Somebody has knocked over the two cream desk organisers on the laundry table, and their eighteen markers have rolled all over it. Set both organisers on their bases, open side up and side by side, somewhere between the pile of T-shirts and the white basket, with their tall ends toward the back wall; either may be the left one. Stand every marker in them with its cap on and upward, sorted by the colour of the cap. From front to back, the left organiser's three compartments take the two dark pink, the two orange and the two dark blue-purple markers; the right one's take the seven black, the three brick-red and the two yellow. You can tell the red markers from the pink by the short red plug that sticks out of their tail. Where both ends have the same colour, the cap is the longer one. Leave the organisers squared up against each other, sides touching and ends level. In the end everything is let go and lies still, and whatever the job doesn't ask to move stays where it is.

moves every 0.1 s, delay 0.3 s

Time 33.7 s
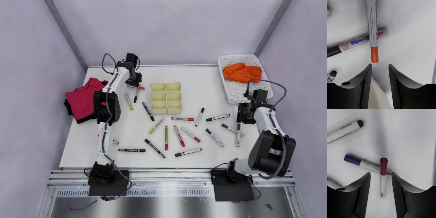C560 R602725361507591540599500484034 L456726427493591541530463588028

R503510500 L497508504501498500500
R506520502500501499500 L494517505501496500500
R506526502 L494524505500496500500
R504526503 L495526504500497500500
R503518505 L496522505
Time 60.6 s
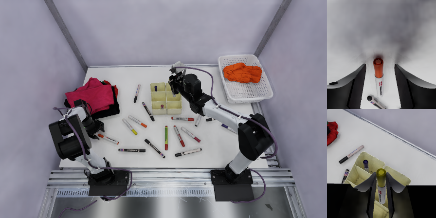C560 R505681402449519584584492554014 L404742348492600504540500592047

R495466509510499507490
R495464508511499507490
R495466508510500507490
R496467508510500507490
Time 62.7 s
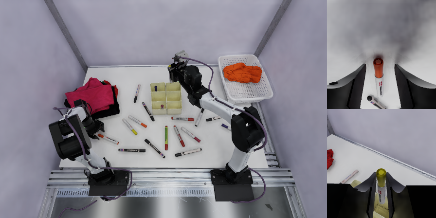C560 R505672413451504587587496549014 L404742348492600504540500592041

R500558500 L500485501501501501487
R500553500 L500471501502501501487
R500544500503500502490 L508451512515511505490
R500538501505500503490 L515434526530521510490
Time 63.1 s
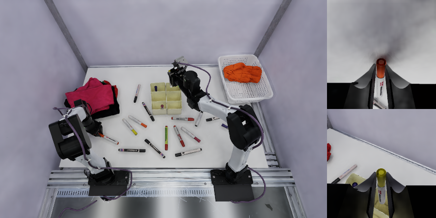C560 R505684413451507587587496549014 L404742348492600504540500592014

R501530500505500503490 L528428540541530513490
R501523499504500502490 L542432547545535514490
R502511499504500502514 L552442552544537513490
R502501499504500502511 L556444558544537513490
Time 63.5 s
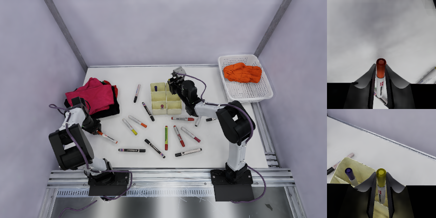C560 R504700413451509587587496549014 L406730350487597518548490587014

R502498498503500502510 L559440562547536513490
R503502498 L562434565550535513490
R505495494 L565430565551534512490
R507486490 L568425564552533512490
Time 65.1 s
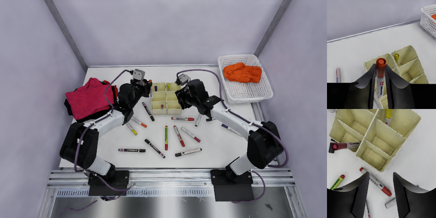C560 R521703380459566563580492560039 L480685400546506589589490455014

R538567428458490466500 L508464504513502496490
R531555445467492474500 L508464503513502496490
R521538466480494484500 L507467503511502496490
R514528477488495490500 L506476501509502497490
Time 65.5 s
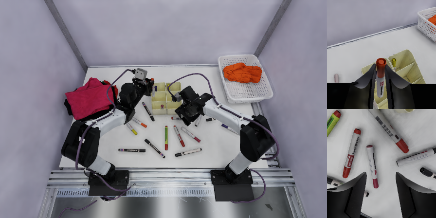C560 R530723358484596523572495570047 L482683400547503588588492453014

R511523482493496494500 L504486500505501498490
R509523485495496495500 L502495499
R508521488495497496500
R507519489496497496500 L500503500
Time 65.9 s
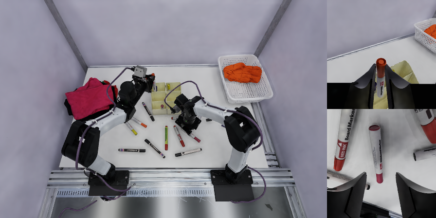C560 R535735350497600505569499573047 L483675402548494588588494452014

R507513489496497496500 L500504500
R507509488496496496500 L500504500
R507506488496496496500 L500503500
R508505487495497496500 L499502500
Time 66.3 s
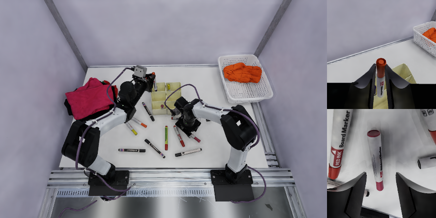C560 R535740350498600504569499573047 L484673402548492587587494452014

R509505486495497495500 L499502500
R509505486495497495500 L500502500
R509504487495497495500 L500502500
R507502489495498496500 L500502500
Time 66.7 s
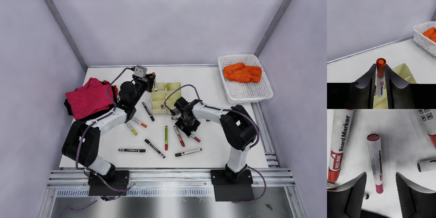C560 R534741350497600505569498573047 L484674402548492587587494452014

R506500492497499497500 L500502500
R504500495 L500502500
R502499497 L500502500
L500502500
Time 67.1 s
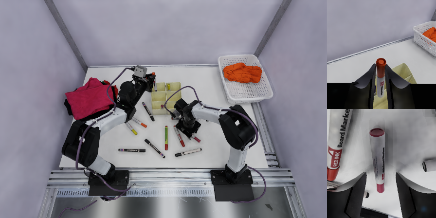C560 R536742348500600501567499574047 L484674402548492587587494452014

L500502500
R499499501
R499499502
R499499502
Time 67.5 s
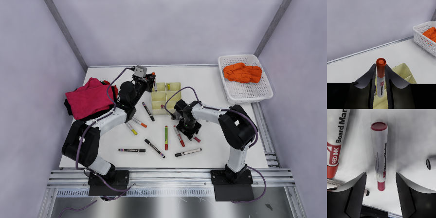C560 R537742346501600499567500575047 L484674402548492587587494452014

R499499502
R499499502
R499499502
R499499502
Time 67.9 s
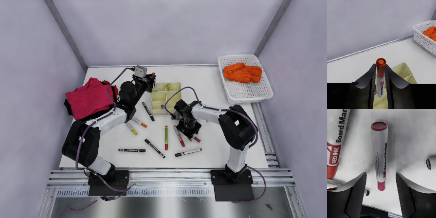C560 R537742346501600499567500575047 L484674402548493587587494452014

hold
R499499502500500501460 L500510500
R499499502500500501460 L500522500
R499499501500500501465 L500535500
R498498501500500501485 L499545499
R499485501500499501485 L498547498
R499471501500499501485 L498541497503500499490
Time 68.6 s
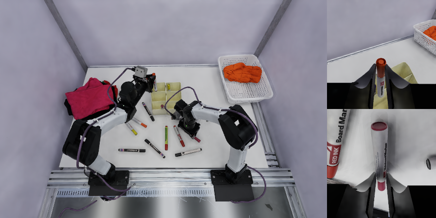C560 R537742346501600499567500575015 L484677402548493587587494452014

R512465495501482501490 L499534496505500498490
R524462491502466501490 L499531496506500497490
R536479484501455500490 L498529497506500497490
R545499479499451498490 L498529496506500497490
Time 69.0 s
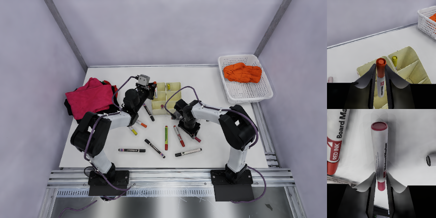C560 R537740346502600499566500575015 L484694402548498588587494452014

R535520484497464496490 L498521496506500497490
R520530494497477498490 L498513495506500497490
R503526506500488501490 L497501495506500497514
R498524509502494502490 L497494494506500497511
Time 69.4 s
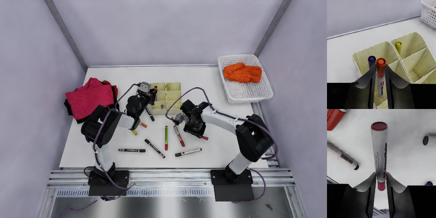C560 R546733341500600501534499594015 L485708403548498587587494452014

R499517507501497501490 L498493494504500498510
R500511505 L498497494
R500507504 L495490490
R501506503 L492480486
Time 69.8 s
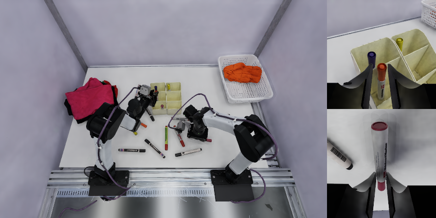C560 R549740340501600500520500598015 L485709403548494587587494451025

R502506502 L486473472500508511500
R503506501 L481467460500515523500
R502505500 L476481453498523536500
R502503500 L476504451495527545500
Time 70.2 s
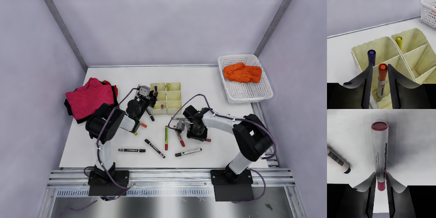C560 R549741341500600501519499598015 L484708401549495587587494451025

R501502499 L482534450490530551506
L485553450485531554506
L485553450485533555510
L481545448488534555506
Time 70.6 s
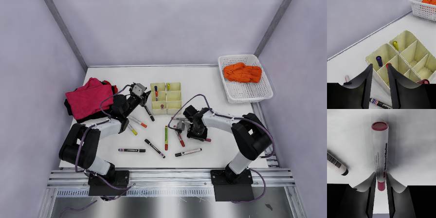C560 R549742341501600501519499598015 L476692390563503578576521438025

L478543445489535555508
L474544442489535555505
L473546441489535555508
L471546442489535556505
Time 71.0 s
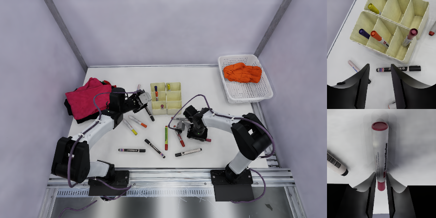C560 R549742341501600500519500598015 L472702380569544557539545419036

L470548445489534557507
L466548449490533558500
L464547454491532558500
L462544459493532557500
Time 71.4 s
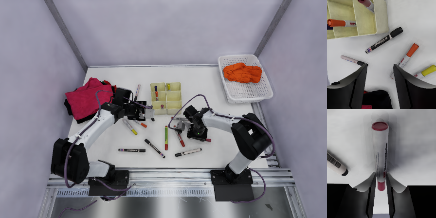C560 R549742341501600500519500598015 L468711368554577534488547413044

L465543468494527551500
L466543473494523545500
L469541480495514532500
L473535486496508521500
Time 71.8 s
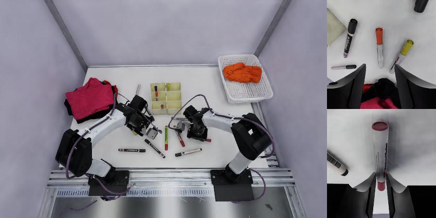C560 R549742341501600500519500598015 L464724357518597518442525423048

L480528492498504512500
L487524495499503508500
L490522495499502506500
L490520494498501506500
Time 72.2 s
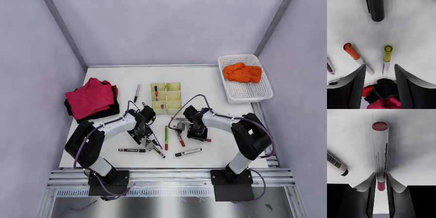C560 R549742341501600500519500598015 L459736352493599513427504432048

L490514493498501505500
L489509492497501505500
L489506491497501505500
L488505490496501506500
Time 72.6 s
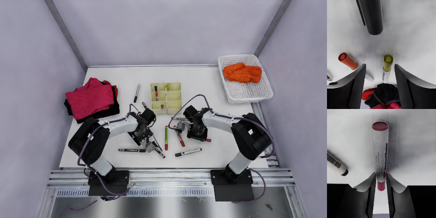C560 R549742341501600500519500598015 L458741353492599515426504433048

L488506489496501506500
L487506489496501506500
L488505489496501506500
L491504491497501505500
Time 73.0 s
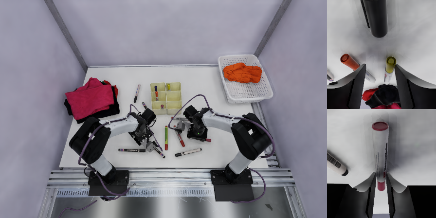C560 R549742341501600500519500598015 L459741353493598516426505433048

L494502494498501503500
L495501495
L497500497
L499499499
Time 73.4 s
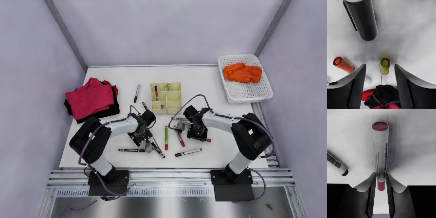C560 R549742341501600500519500598015 L457742352490598515426502433048

hold
hold
L501499501
L501499501
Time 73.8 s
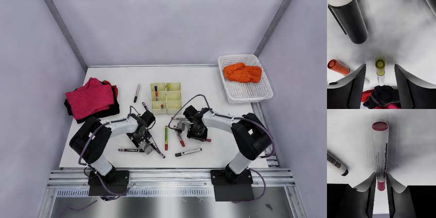C560 R549742341501600500519500598015 L456743351488598513425499434048

L502499501
L502499501
L501499501
hold
L501499501
R500499500500500500514 L501499501500500500460
R500499500500500500513 L501499501500500500460
R500499500500500500512 L501498501500500500465
L501498501500500500487
R500488500 L501484501500500500487
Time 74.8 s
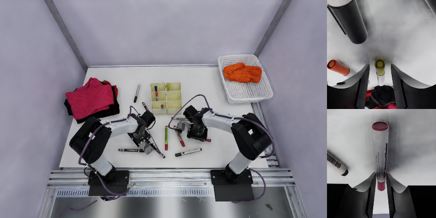C560 R549742341501600500519500598021 L456743351488598513425499434025

R500476499 L501471501500500499487
R516462511500505498500 L507445508506492494490
R529448525501511497500 L513424515511485488490
R549450539501517495509 L518412520516474480490
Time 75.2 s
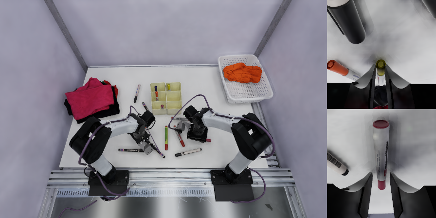C560 R550742341502600499519500598027 L455742350487598512425498434014

R563459542499519492509 L519412520517466475490
R571479540496518489513 L520418519515461469490
R573495538494518487507 L522423520514459465490
R556513529494513488510 L526426523513459460490
